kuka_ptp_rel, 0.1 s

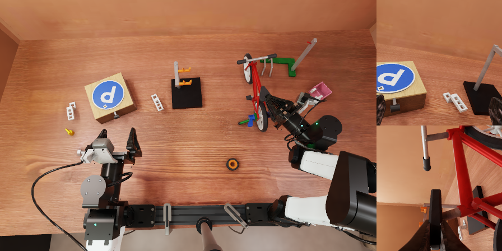R joints -18 93 18 69 -55 80, 352 -224 164, 80 60 -5, 1 -10 -99, 10. L joints -1 1 1 -5 1 -10, 241 241 187, 100 -4 -7, -2 -98 17, 92. Camera 60 23 786, 32 2 -95, -1 -100 -2

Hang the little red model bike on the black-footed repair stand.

R: PTP_REL {A1 0.10, A2 -4.27, A3 1.21, A4 -5.61, A5 0.46, A6 0.08}
R: GRIP(0.0)
